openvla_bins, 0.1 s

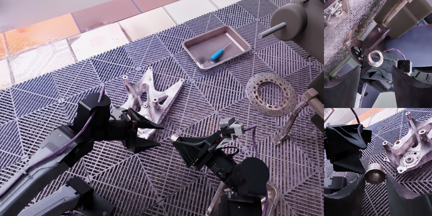R 53 93 566, -68 -63 37, 61 -22 76, 32. L -15 77 578, 88 4 47, 19 -94 -28, 48. Camera 804, 0 -49 -87

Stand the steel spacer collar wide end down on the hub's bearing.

128 128 128 128 128 128 0 128 128 128 128 128 128 140
